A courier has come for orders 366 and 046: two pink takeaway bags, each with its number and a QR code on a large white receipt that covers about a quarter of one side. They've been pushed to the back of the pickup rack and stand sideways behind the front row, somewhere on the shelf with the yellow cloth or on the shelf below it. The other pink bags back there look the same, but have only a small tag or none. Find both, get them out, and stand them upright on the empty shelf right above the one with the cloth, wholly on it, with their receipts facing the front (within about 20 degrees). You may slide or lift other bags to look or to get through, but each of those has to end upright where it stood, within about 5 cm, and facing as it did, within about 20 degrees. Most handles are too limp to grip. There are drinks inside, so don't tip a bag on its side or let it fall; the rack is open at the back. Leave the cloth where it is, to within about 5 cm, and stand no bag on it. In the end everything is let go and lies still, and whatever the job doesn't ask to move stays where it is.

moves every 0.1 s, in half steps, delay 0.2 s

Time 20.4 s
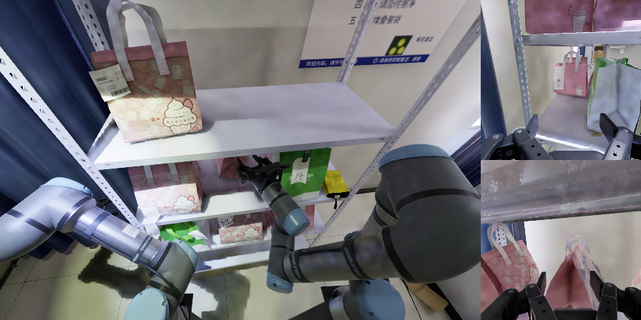C547 R507634383455500589589505545066 L347724383591517538538500408087

R502502506
hold
hold
hold
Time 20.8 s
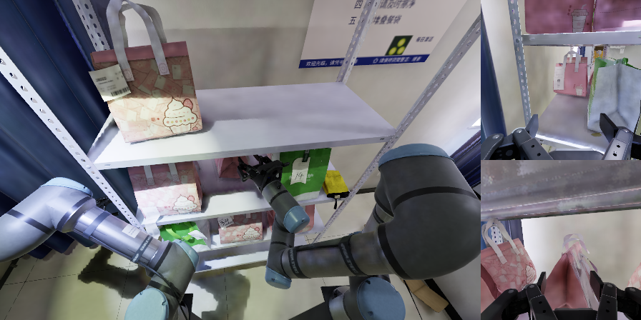C547 R508635384455500590589505544066 L347724383591517538538500408087

hold
R493500508500504502500
R489500513500506504500
R478506535500516506500
R469512550497526510500
R457518569497536512500
R448522585495542516500
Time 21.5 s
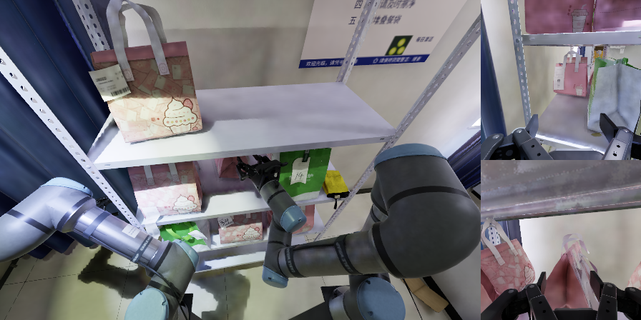C547 R506635387459500591591507541066 L347724383591517538538500408087

R450520587495538514500
R456518587495532512500
R467512584497522508500
R473508580498514504500
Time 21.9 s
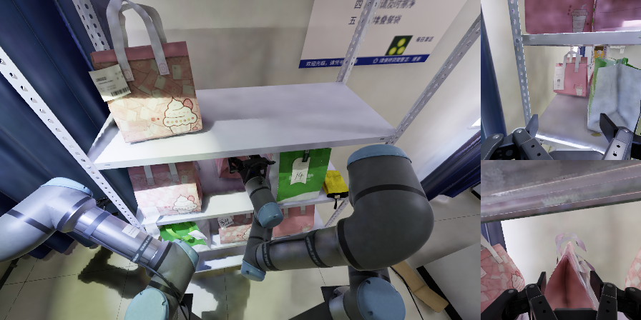C547 R500638397474500597596513526066 L347724383591517538538500408087

R479504577500508502500
R483502575
R486502563
R491502552
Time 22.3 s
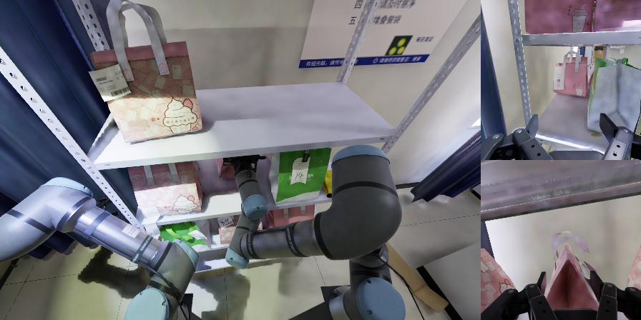C547 R497638406480500598597515520066 L347724383591517538538500408087

R494500536500500500460
R497500522500500500460
R497500512500500500460
R498500506
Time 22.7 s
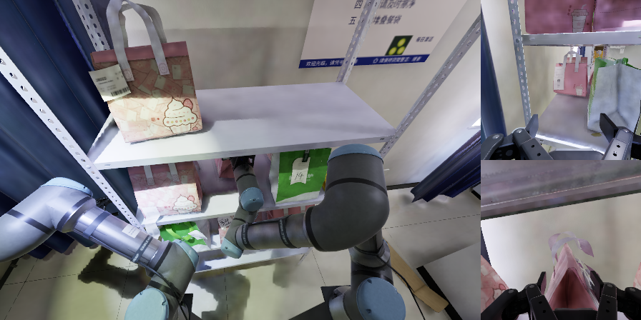C547 R496639412480500598597515520066 L347724383591517538538500408087

R498500502500500500460
R498502502500500498460
R498502500500500498461
R500502500500500498461
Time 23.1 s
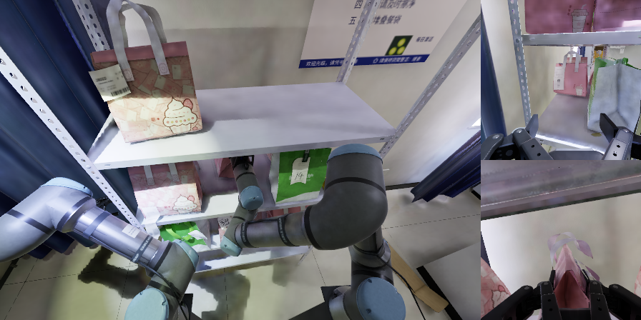C547 R496638413480500598597515520039 L347724383591517538538500408087

R500496500500500500461
R500492500
R500484500
R500478500
R500478498
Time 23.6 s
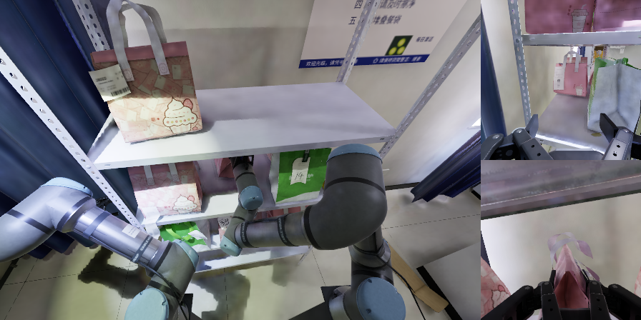C547 R495638413480500598597515520038 L347724383591517538538500408087

R500482498500500500464
R502488498500500500465
R502492498500500500466
R502494498500500500466
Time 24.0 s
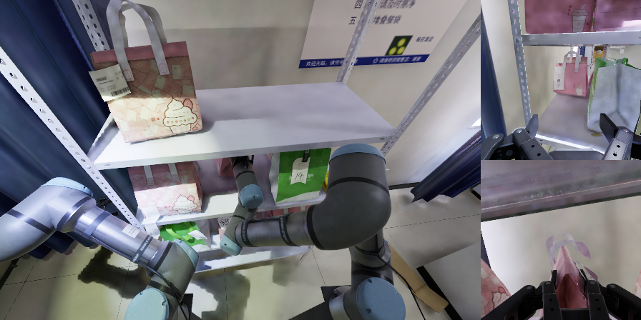C547 R495636413480500598597515520035 L347724383591517538538500408087

R500494498
R500496500
hold
hold
R500496498
R500496498
R502496498
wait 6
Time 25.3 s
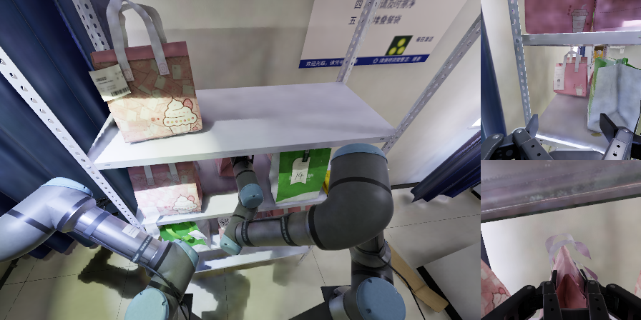C547 R496636412480500598597515520034 L347724383591517538538500408087

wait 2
R498500494
R499500486
R502500466
R503498446
R507498418500502500490
R511498394
R512498373500506500490
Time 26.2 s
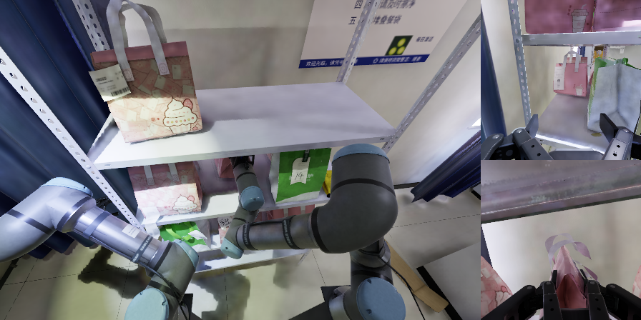C547 R496635408480500598597514520034 L347724383591517538538500408087

R515498359500506500490
R514498349500510500490
R514498345500512500490
R512500342500516500490
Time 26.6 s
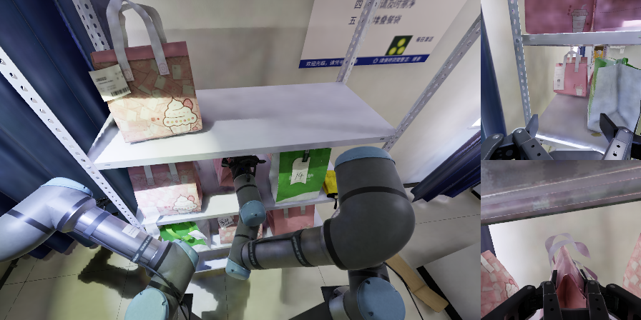C547 R497635395482500598597514518034 L347724383591517538538500408087

R510500340500520500490
R508498340500524500490
R506498340500526500490
R506498350500528500490
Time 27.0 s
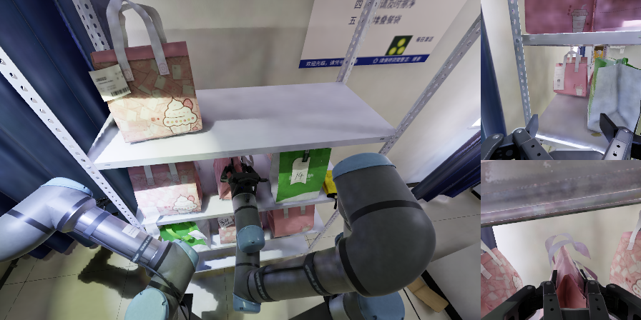C547 R498635373489500599598514511034 L347724383591517538538500408087

R505498360500526500490
R504500380500524500490
R505500398500520500490
R503500422500516500490
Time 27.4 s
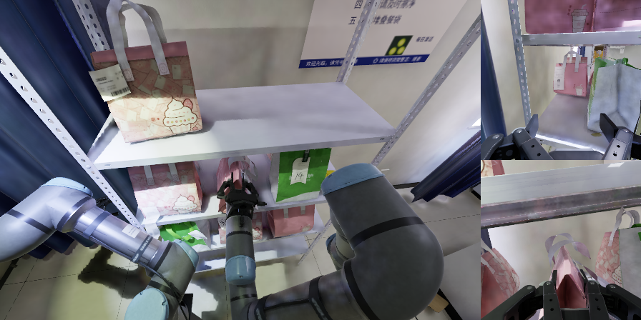C547 R499635356501500600599515499034 L347724383591517538538500408087

R504500444500512500490
R502500464500508500490
R499500480
R499500488
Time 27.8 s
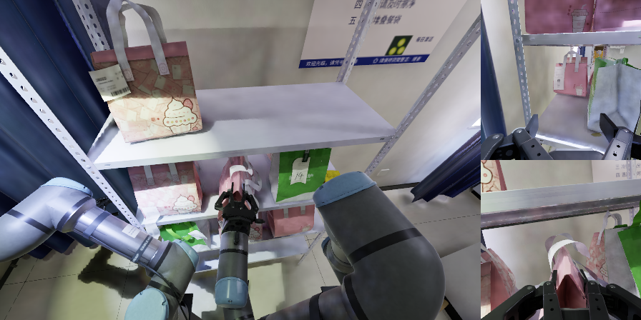C547 R500634347507500600599515493034 L347724383591517538538500408087

R498502494
hold
hold
hold
